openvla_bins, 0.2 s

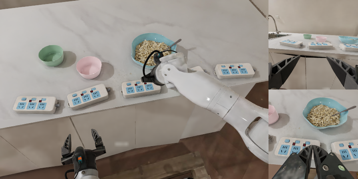R 84 -53 916, -16 3 99, 96 -24 16, 0. L -194 167 796, -27 -67 70, 96 -24 14, 76. Camera 791, 0 -58 -81

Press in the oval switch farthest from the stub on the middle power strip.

106 137 124 129 129 129 0 128 128 128 128 128 128 255
